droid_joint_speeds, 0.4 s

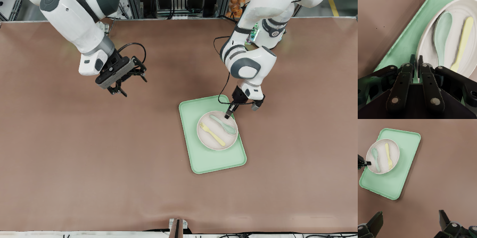R joints 17 -4 17 -125 21 142 -9, 480 -147 307, 17 37 -92, 53 -82 -23, 86. L joints -47 25 11 -126 -133 177 40, 493 252 43, 42 -29 -86, 69 -51 51, 5. Camera 828 27 937, -34 -2 -94, 0 100 -2

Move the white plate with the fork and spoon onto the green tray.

[0.00, 0.00, 0.00, 0.00, 0.00, 0.00, 0.00, 0.00, -0.02, 0.05, 0.02, 0.03, -0.03, -0.02, 0.02, 0.98]
